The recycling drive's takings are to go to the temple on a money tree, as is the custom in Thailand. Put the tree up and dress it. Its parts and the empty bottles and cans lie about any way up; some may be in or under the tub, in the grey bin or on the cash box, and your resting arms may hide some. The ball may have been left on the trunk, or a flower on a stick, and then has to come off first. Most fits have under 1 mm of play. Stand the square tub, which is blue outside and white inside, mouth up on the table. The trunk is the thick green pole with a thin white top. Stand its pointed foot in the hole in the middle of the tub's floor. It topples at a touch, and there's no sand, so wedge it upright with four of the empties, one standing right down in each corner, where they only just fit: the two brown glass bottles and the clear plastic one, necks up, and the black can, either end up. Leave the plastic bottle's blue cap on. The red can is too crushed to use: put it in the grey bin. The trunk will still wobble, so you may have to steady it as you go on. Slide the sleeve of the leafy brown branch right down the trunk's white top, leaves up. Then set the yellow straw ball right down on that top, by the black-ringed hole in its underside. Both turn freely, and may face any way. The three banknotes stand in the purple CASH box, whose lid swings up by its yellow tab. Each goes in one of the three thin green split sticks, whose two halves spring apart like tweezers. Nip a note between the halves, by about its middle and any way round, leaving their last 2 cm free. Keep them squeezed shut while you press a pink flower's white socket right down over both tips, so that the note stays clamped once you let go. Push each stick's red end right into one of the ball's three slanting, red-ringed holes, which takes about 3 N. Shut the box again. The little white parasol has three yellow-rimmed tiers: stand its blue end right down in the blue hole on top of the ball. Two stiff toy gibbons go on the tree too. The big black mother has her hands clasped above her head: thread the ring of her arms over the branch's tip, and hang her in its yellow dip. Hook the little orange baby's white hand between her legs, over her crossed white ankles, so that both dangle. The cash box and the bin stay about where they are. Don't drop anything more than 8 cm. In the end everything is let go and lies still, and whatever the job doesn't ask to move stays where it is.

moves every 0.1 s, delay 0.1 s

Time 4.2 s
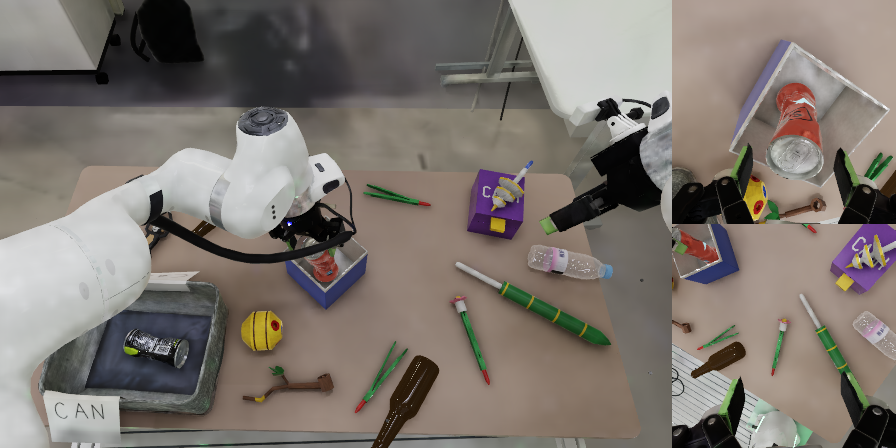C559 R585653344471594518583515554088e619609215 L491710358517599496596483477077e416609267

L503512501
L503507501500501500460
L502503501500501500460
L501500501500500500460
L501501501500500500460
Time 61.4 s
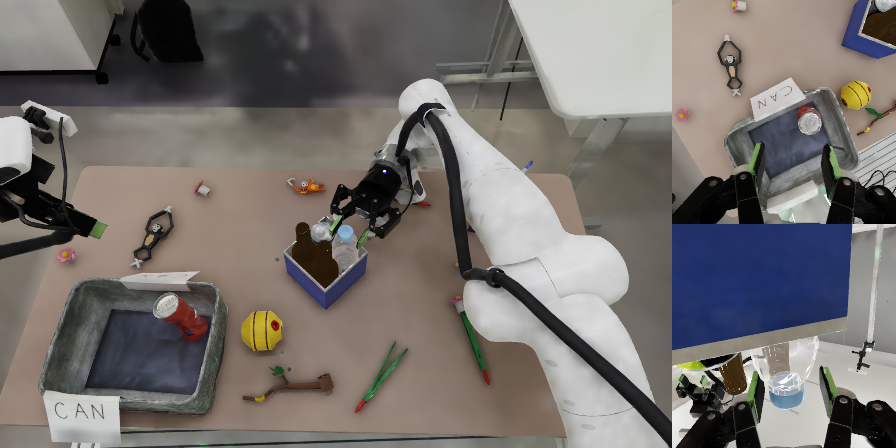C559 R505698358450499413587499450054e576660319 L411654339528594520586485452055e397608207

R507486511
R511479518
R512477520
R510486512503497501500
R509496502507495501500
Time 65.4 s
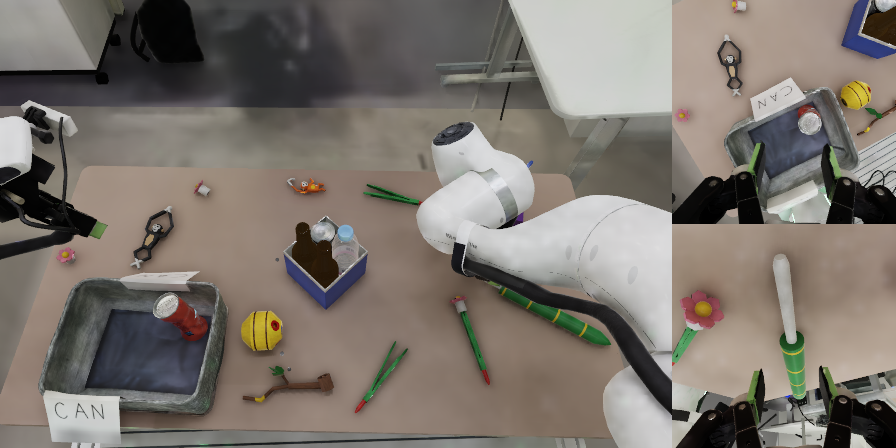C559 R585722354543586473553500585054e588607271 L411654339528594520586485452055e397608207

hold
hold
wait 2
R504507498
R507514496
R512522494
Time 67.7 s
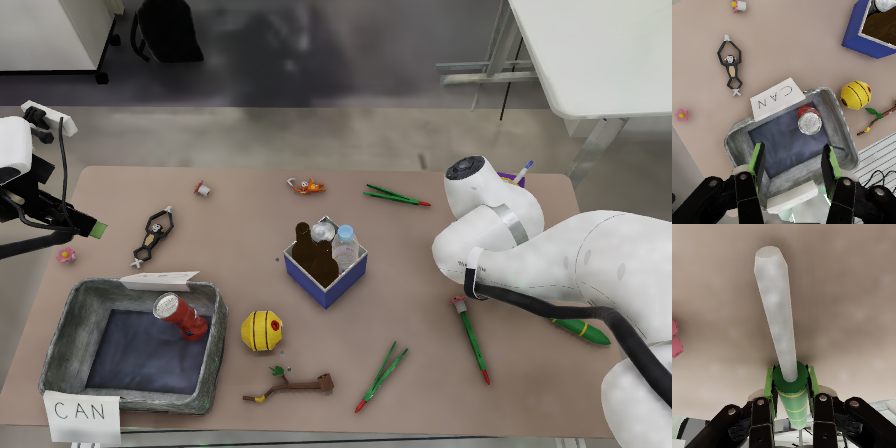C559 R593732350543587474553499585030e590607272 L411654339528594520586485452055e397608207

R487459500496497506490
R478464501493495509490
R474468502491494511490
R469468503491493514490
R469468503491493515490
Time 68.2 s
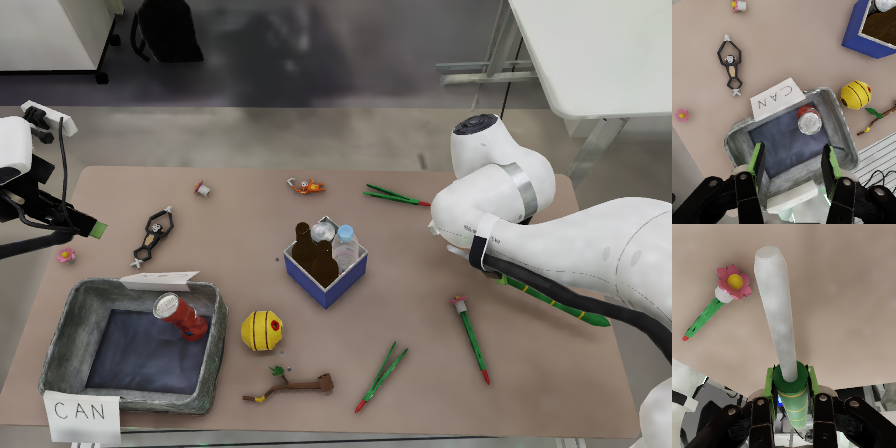C559 R581713351530590468542518589030e593605268 L411654339528594520586485452055e397608207

R469468503492493515490
R469469503492492515490
R468469504493492515490
R468468503493492515490
R468468503494492516490
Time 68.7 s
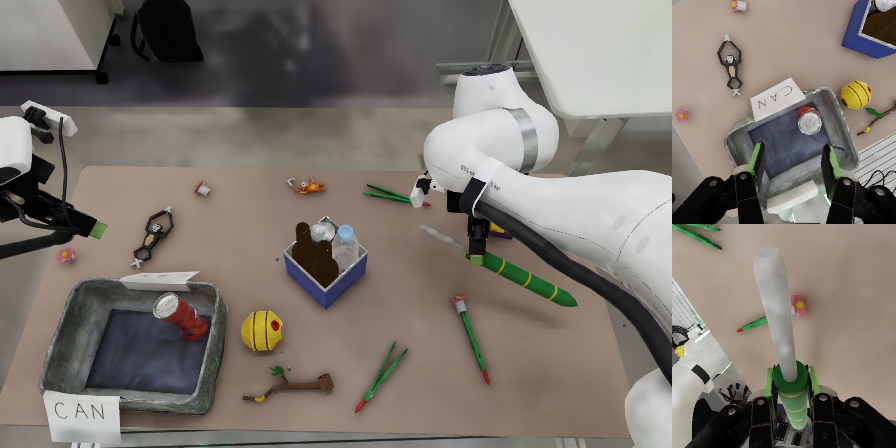C559 R564698352509590458520539590030e591606270 L411654339528594520586485452055e397608207

R468468503494492516490
R469468504495493516490
R469468504496493516490
R468468504497493517490
R469468503497493517490
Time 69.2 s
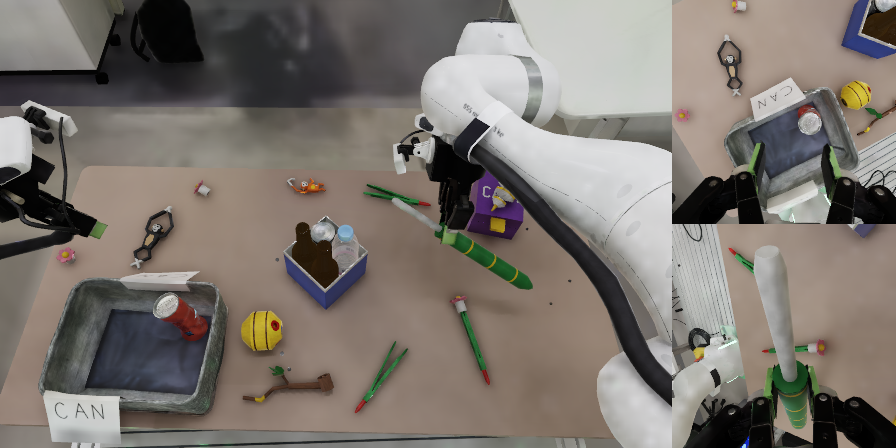C559 R546682354489587451494548587030e588608275 L411654339528594520586485452055e397608207

R469468503497493517490
R469468503498493517490
R469467504499493517490
R469467503500493517490
R469467503500494517490
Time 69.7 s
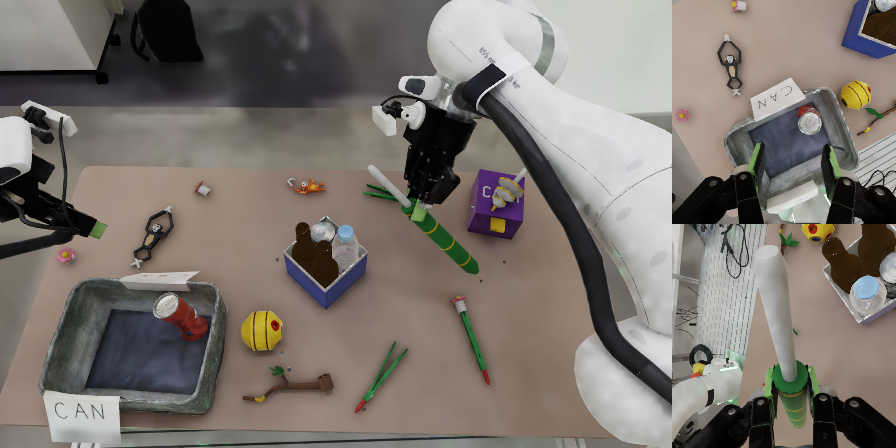C559 R529666356469578447467544584030e585611281 L411654339528594520586485452055e397608207

R469468503500494517490
R470468504501494518490
R469468504502494517490
R468467503502495517490
R469467502502495518490
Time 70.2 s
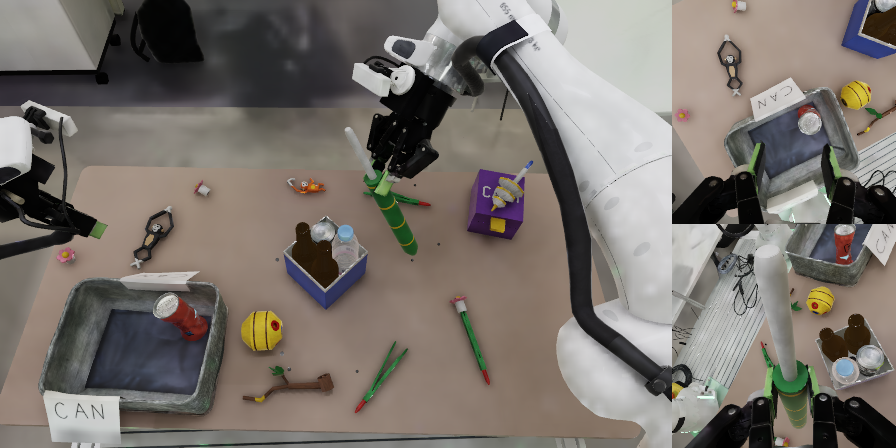C559 R512650358451567444447527580030e584614286 L411654339528594520586485452055e397608207

R470467503503496518490
R470468503504497518490
R468467503505497517490
R468468503504497518490
R482481503502498510490
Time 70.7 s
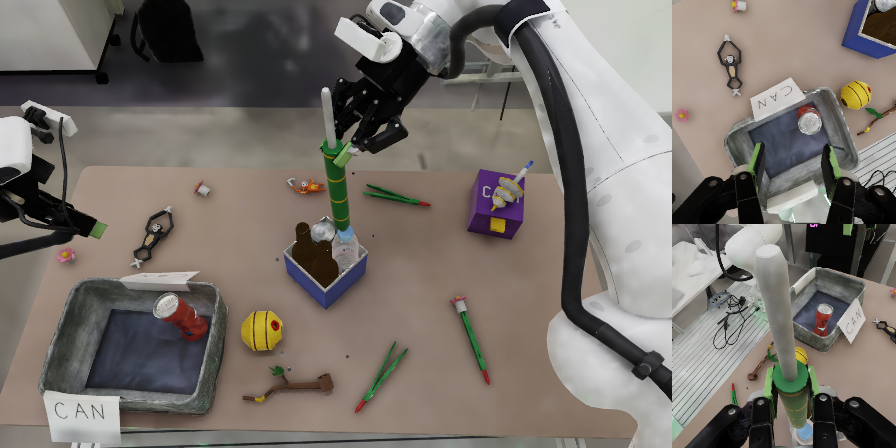C559 R495634359434551445436502577030e583617288 L411654339528594520586485452055e397608207

R496494501
R503499499
R502497498
R501497498
R501497498
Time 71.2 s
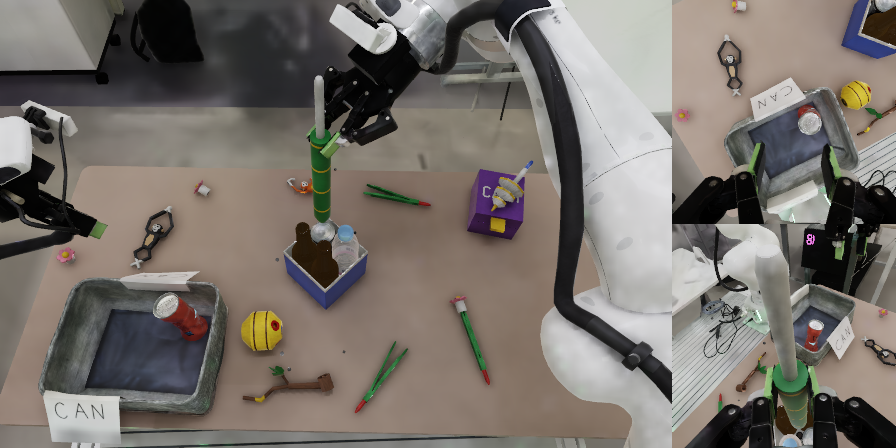C559 R494633360434550444436500577030e582618290 L411654339528594520586485452055e397608207

R501498498
hold
hold
hold
hold
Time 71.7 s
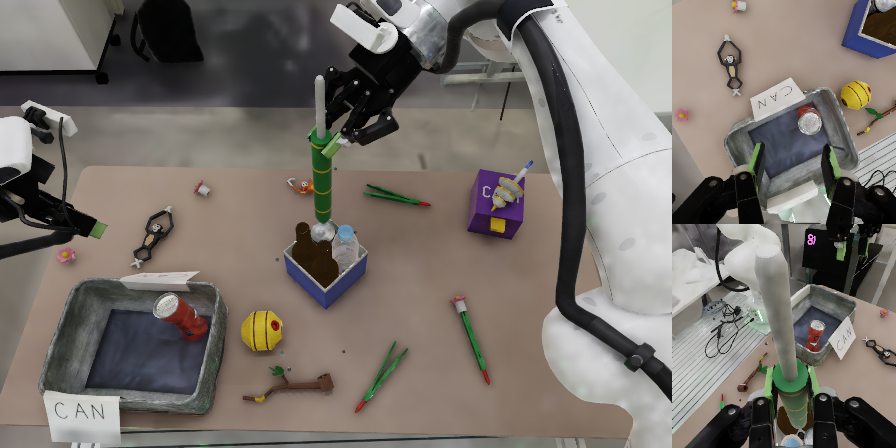C559 R495632359434550444436501577030e582617289 L411654339528594520586485452055e397608207

hold
R500515500
R500530501501500499490
R499526501
R498523500
R500525499
R501531500
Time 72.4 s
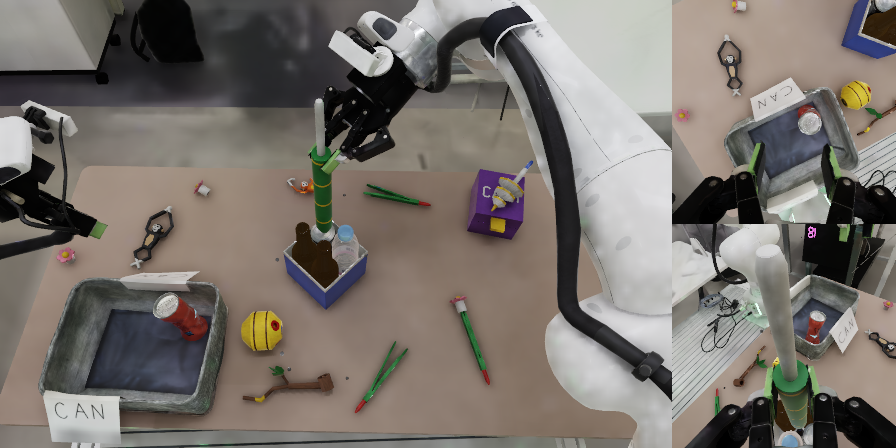C559 R495645360434551445436501577030e582616288 L411654339528594520586485452055e397608207

R499530500
R499527500
R500526500
R499523500
R500517501
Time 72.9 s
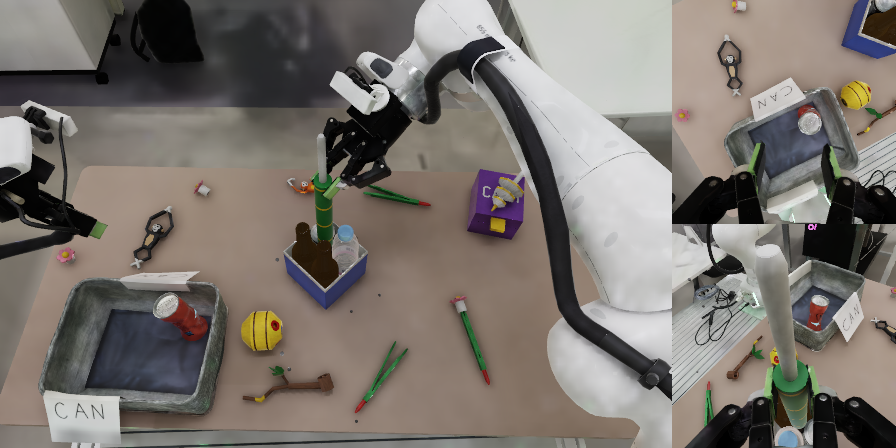C559 R495660359434551444436501577030e582616287 L411654339528594520586485452055e397608207

R500517500
R499520500
R499522501
R499524501
R500526501
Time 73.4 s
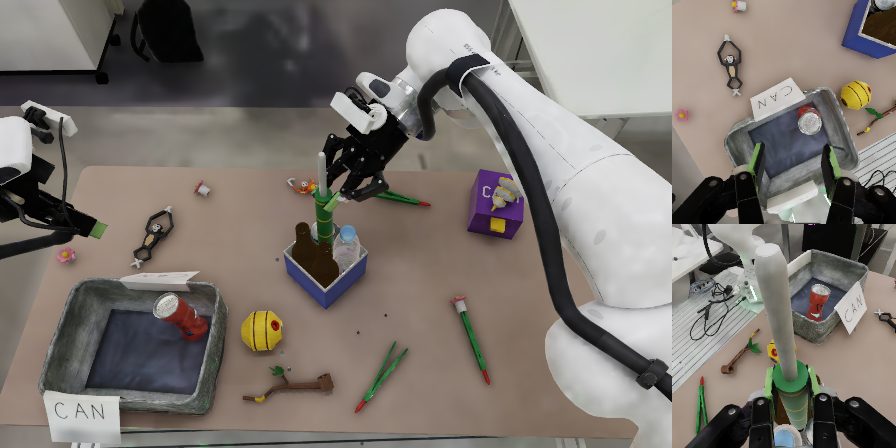C559 R495669359434551445436501577030e582616287 L411654339528594520586485452055e397608207

R499525500
R500522501
R499514501
R500511501
R500510501
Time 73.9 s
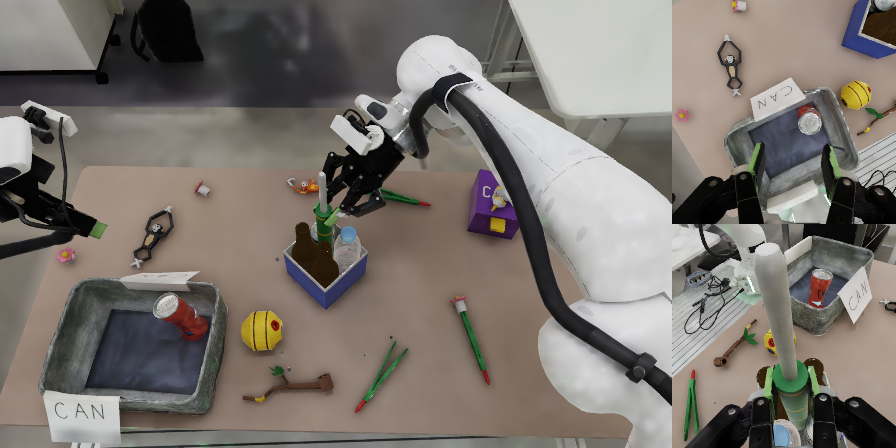C559 R495679359434551445436501577030e581617288 L411654339528594520586485452055e397608207

R500509501
R499508501
R499506501
R500507501
R500508501
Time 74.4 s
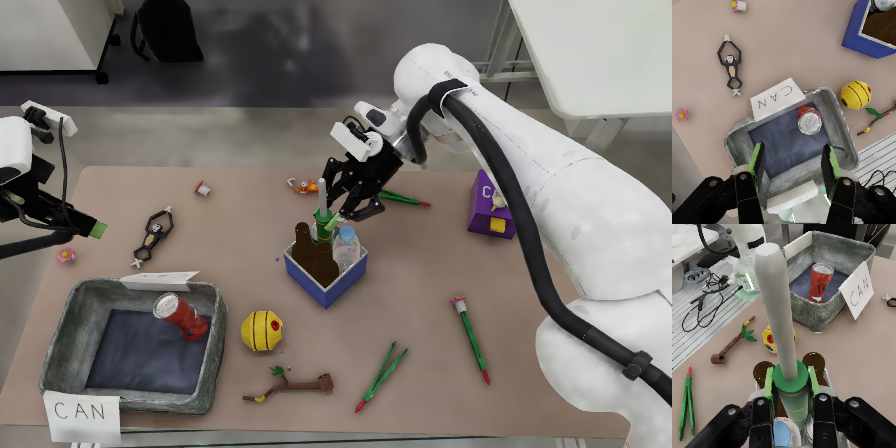C559 R495684359434551445436501577030e580618289 L411654339528594520586485452055e397608207

R500507501
R500507501
R500506501
R500505502
R499505501
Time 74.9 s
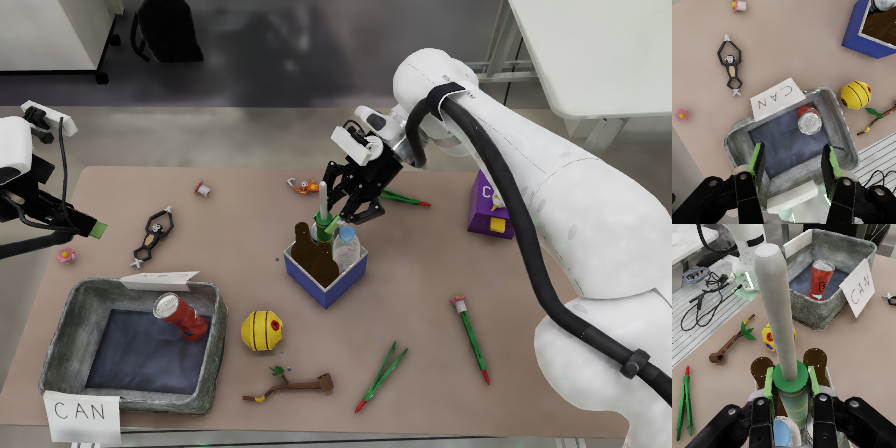C559 R495685359434551445436500577030e580618289 L411654339528594520586485452055e397608207

R499505501
R500505501
R500505501
R500505501
R500505501
R500505501
R500505501
R500505501
R500505501
R500505501
R500504502500500500524
R500504502500500500524
R500504502500500500524
R500501501500500500516
R500497501501500500508
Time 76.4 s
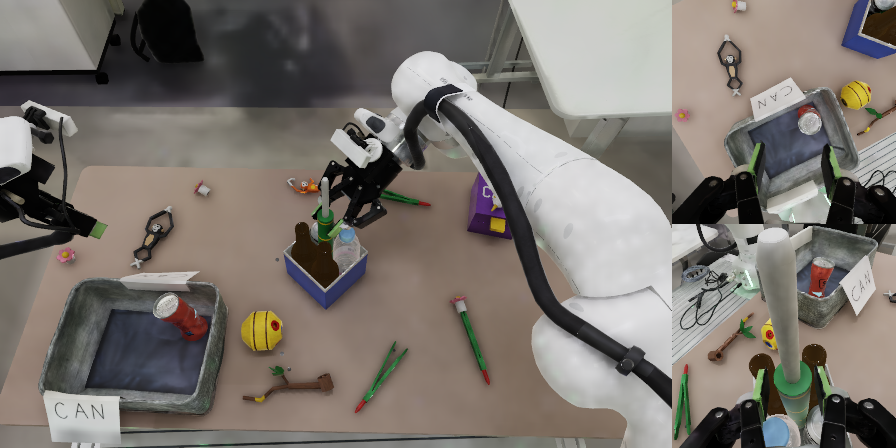C559 R495687360434551445436500577054e580618290 L411654339528594520586485452055e397608207

hold
R505494504
R510488508
R516480512
R519477514
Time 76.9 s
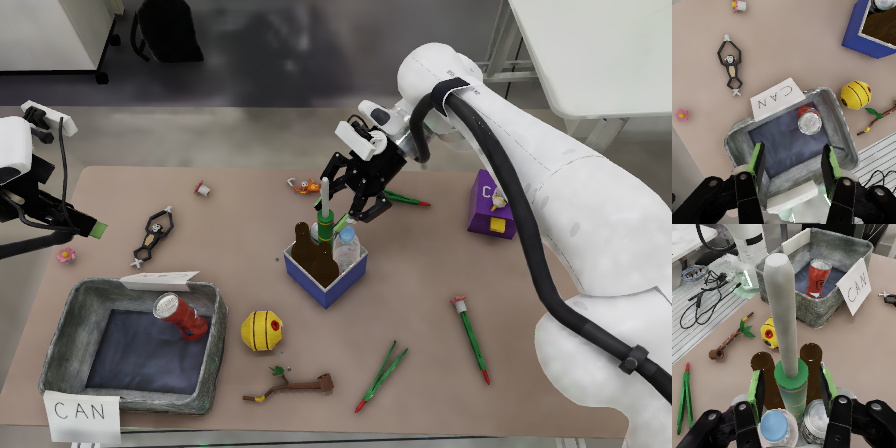C559 R497683362434551445436500577054e581618289 L411654339528594520586485452055e397608207

R519485504501501496471
R520493494502502492471
R523497481505504488475
R526495478506506486484
R519496484504504490493
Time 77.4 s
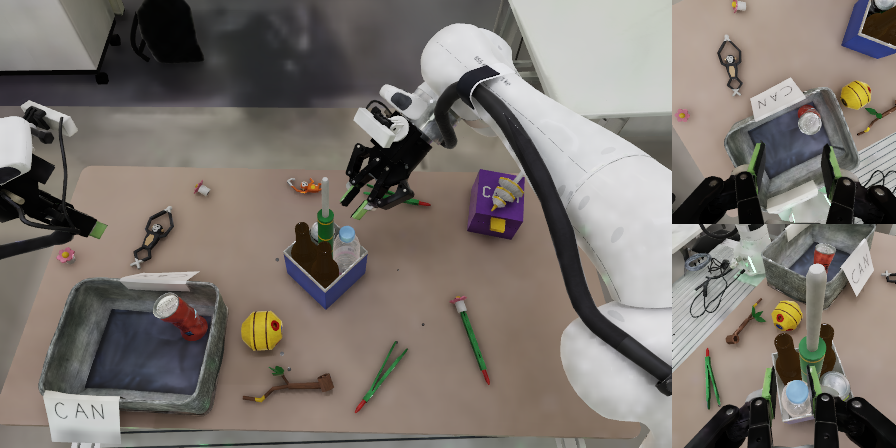C559 R508677361439562450440505580029e586613283 L411654339528594520586485452055e397608207

R516498482505505490500
R517502480506506487500
R519500467508507484500
R515497464508508485500
R509506467508508485500
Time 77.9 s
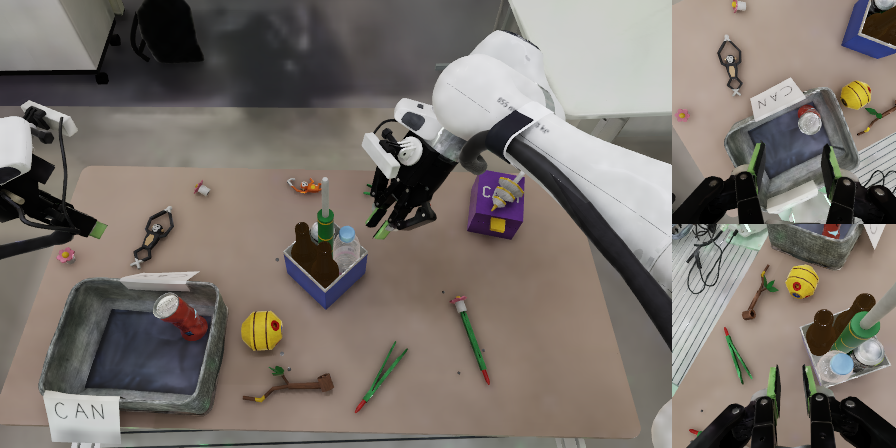C559 R519674347453581466452508587025e597604262 L411654339528594520586485452055e397608207

R505511467508508485500
R500510467508508486500
R498511467509509487500
R497509479506506492500
R495511480505505492500
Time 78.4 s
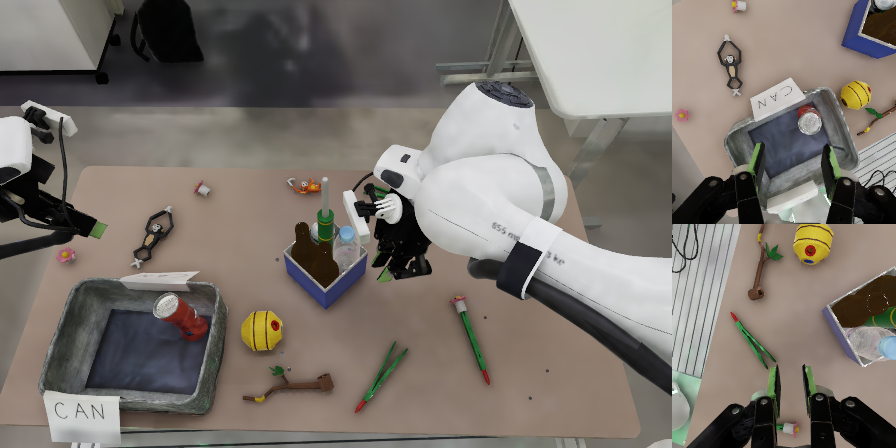C559 R519679332469593483465506594025e607601245 L411654339528594520586485452055e397608207

R493513479505506491500
R491513477507505491500
R488514476507506492500
R490517480506507492500
R487519479507506492500
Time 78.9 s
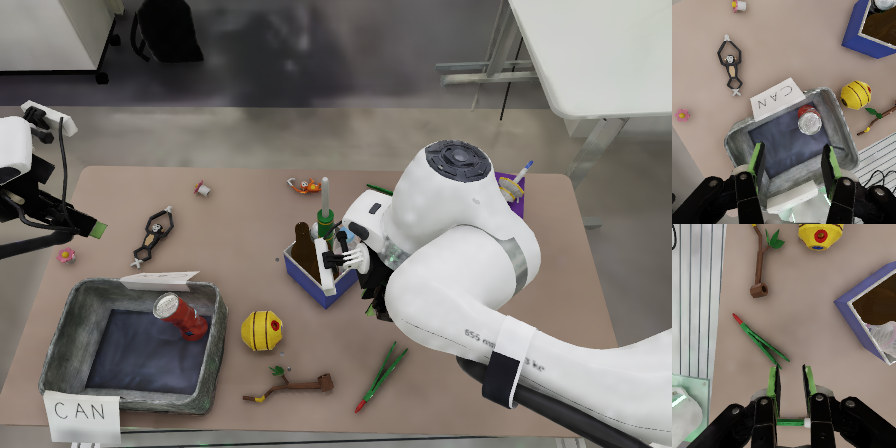C559 R515686320483599496477500597025e608602238 L411654339528594520586485452055e397608207

R483520479507505492500
R485519481507506493500
R483522482507506492500
R481524482507505493500
R480524485506505493500
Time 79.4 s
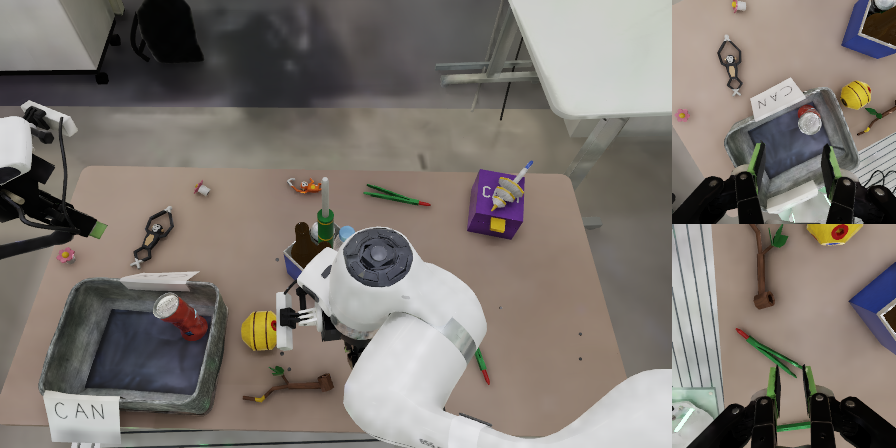C559 R506698308498600510486490598025e603602237 L411654339528594520586485452055e397608207

R479524486506505494500
R487514493504503496500
R487514493504503497500
R485517492505505496500
R479525487506504494500
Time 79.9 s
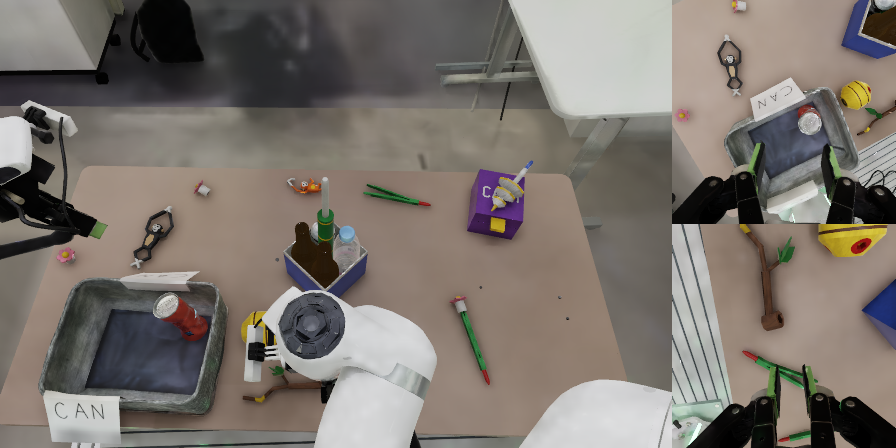C559 R499706303506598517492484598025e596602241 L411654339528594520586485452055e397608207

R483518492504503496500
R490511499503503498500
R492509498503502498500
R490513494503501497500
R490511496502502498500
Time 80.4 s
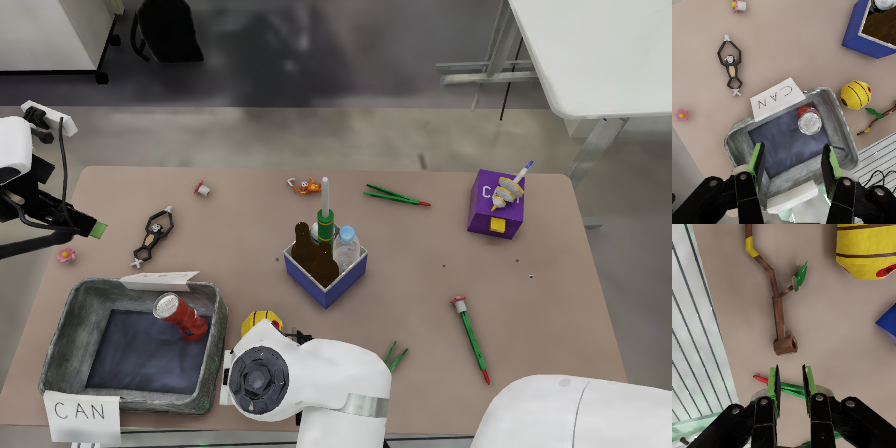C559 R492715299512596524495477597025e588603248 L411654339528594520586485452055e397608207

R493506500502502498500
R495505498
R496505497501501499500
R496505498501501499500
R495505499
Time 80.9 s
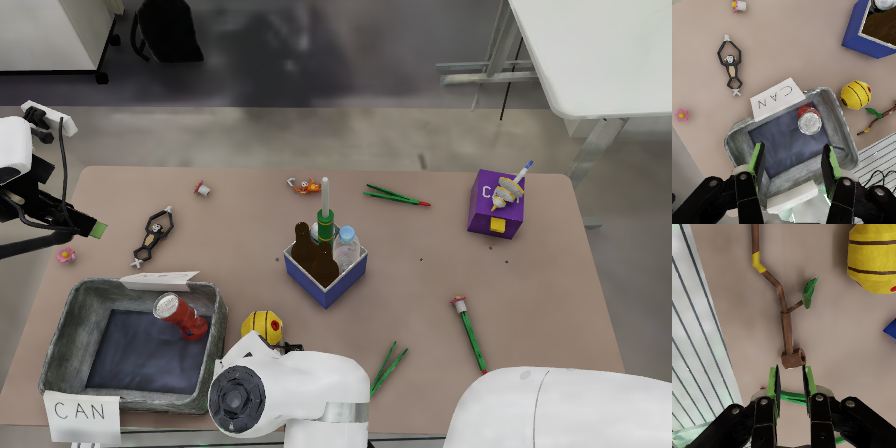C559 R489719297515595526497475597025e583604252 L411654339528594520586485452055e396608207

R495506498502501498500
R497503499
hold
hold
hold
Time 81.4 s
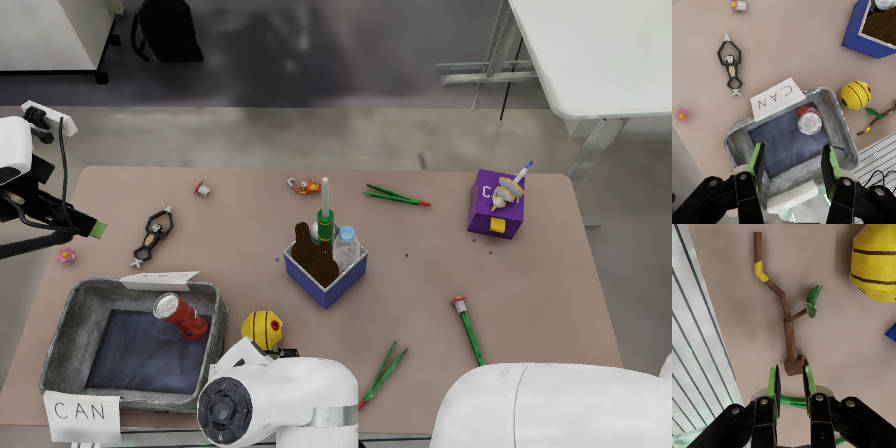C559 R487720297517595527497473596025e580605255 L411654339528594520586485452055e396608207

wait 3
R502508503
R504516505
R505524507
R503523507
R502518506
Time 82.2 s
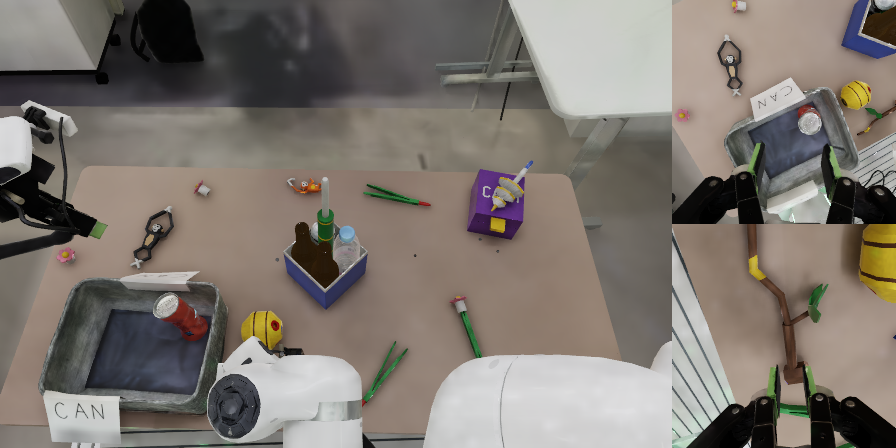C559 R490728299518595527497473596025e579606257 L411654339528594520586485452055e396608207

R501513505
R501511504
R501510503
R501509503
R500506502
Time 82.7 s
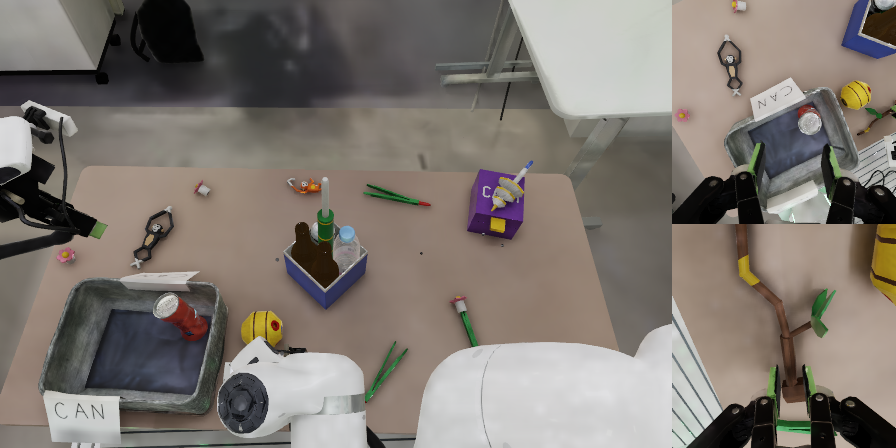C559 R491733301517595527497473596025e577607259 L411654339528594520586485452055e396608207

R500505502
R500506501
R500508502
R499507502500500500475
R499504502500500500475
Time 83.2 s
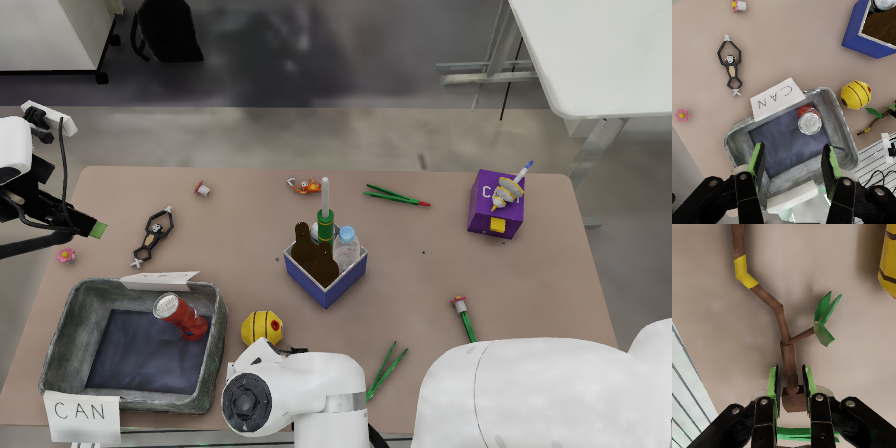C559 R491736301518595527497473596023e576607261 L411654339528594520586485452055e396608207

R499501501500500501478
R499500501500500501487
R500501500500500500489
R500501500500500500489
R500501499500500500489
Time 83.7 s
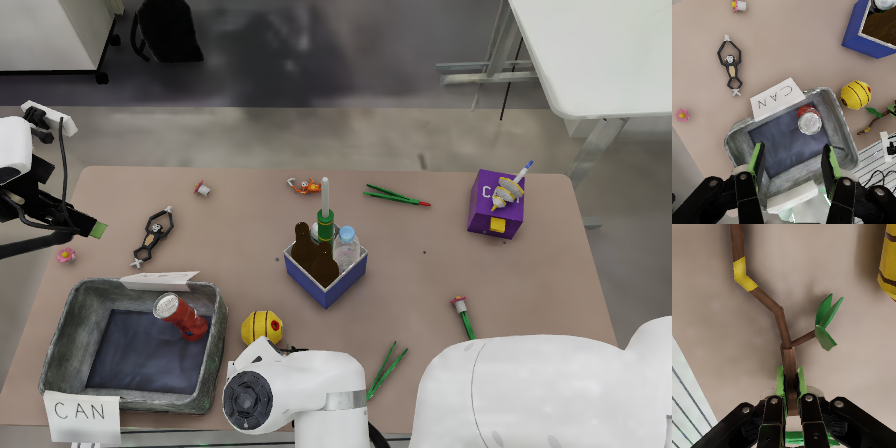C559 R491736302517595527497473596011e577607260 L411654339528594520586485452055e396608207

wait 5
R499487500
R499474500
R501457502502499501490
R502450504504499501490
R503449505505498502490
R502448506505498503490
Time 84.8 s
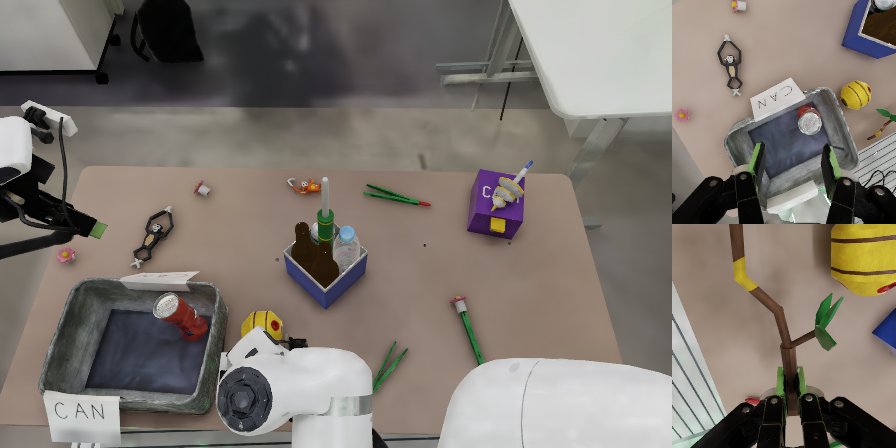C559 R490717303514594532497468595011e585604251 L411654339528594520586485452055e396608207

R502446507506498504490
R503445508507498504490
R502446509507498504490
R502447510508498504490
R502447511508498504490
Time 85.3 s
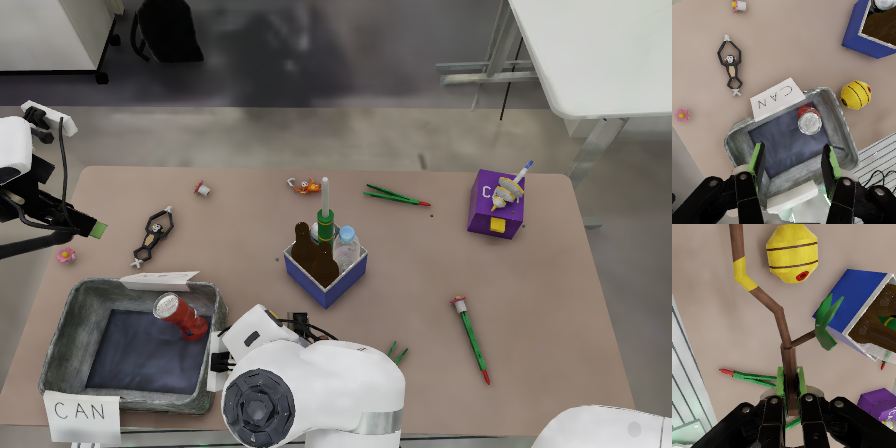C559 R490689307504589545497455589011e597602238 L411654339528594520586485452055e396608207

R503447512509497505490
R502447514509497505490
R502448515510497506490
R501449517511497506490
R502448519512497507490
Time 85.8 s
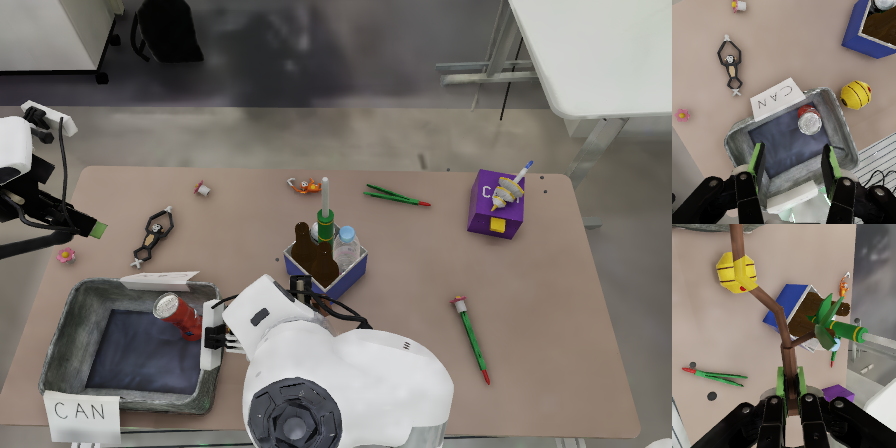C559 R490661314491580560498440580011e605603229 L411654339528594520586485452055e396608207

R502450521513496507490
R502452522513496508490
R502458524514496508490
R502461525514496509490
R502468525515496509490
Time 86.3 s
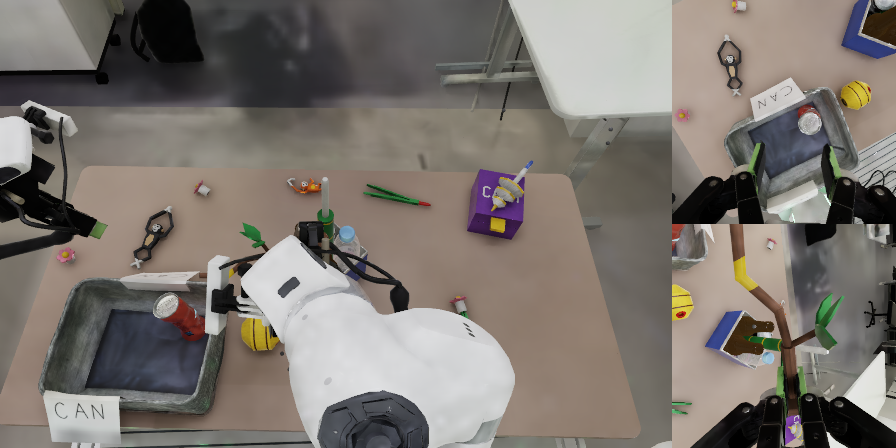C559 R489639325477562574503424565011e610605223 L411654339528594520586485452055e396608207

R502472526515495509490
R502480528515495509490
R502485530514496510490
R503495533512497508490
R502502535510498506490
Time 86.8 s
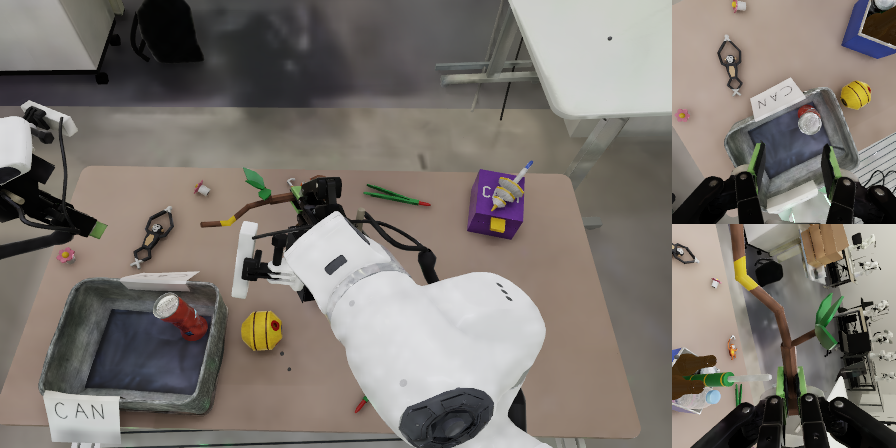C559 R490628341460535585514411543011e606606219 L411654339528594520586485452055e396608207

R500503522506499503490
R499507521503499501490
R499511520502500501490
R501517527
R501508518
